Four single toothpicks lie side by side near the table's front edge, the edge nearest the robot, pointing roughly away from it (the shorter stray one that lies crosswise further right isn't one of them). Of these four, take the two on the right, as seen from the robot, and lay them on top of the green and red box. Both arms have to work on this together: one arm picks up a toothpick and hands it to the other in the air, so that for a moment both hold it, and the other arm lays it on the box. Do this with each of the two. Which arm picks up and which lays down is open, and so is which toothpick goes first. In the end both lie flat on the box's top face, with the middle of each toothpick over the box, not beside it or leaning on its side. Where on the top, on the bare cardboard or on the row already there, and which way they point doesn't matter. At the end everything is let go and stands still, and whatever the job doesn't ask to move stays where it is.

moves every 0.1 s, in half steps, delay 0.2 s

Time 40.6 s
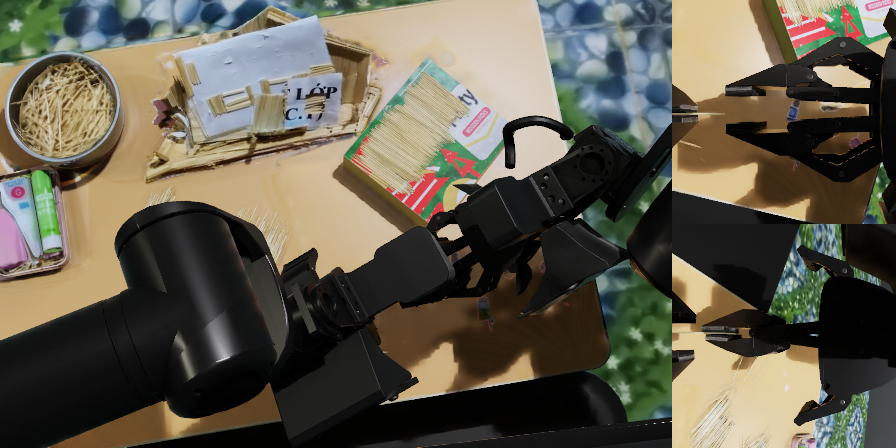C578 R519729281425551459452500588017e601655247 L511731276532593518548500412000e427649238

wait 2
R493506493
R487512487
R484514487
R487512490
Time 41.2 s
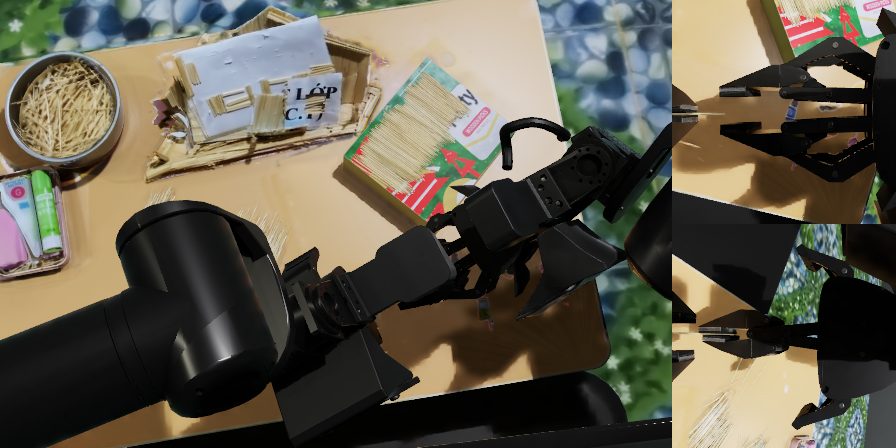C578 R518729280425552459452500588017e601656247 L511731276533593518548500412000e427649238

R491508494
R494504497
R499502499500500500483
R499502499500500500483
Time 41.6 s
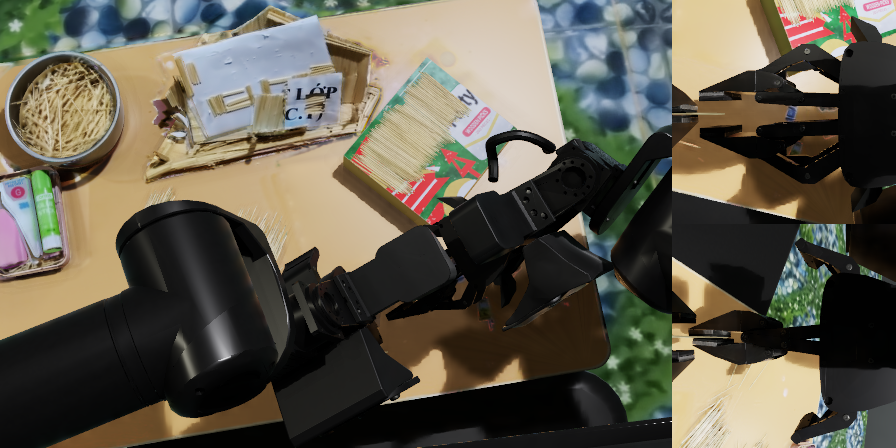C578 R516731278425551458452500588017e599656247 L511731276533593518548500412000e427649238

R500502500500500500492
hold
hold
hold
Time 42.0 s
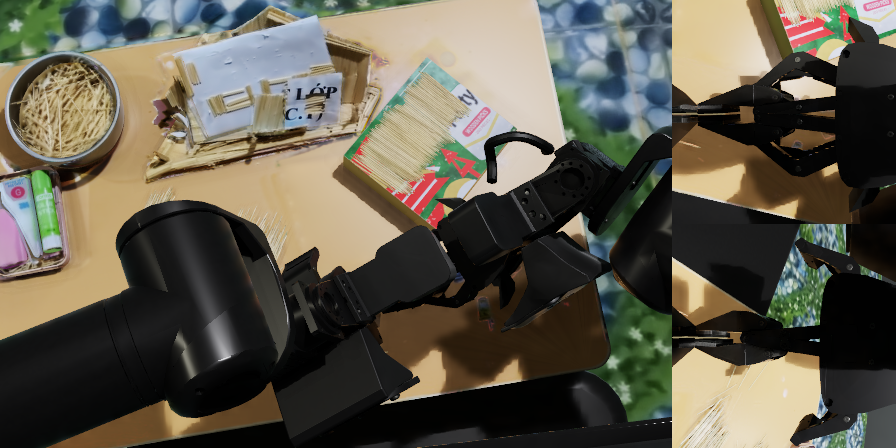C578 R516731278425551458452500587000e599657247 L511731276533593518548500412000e427649238

hold
hold
L500500500500500500517
L500500500500500500517
L500500500500500500513
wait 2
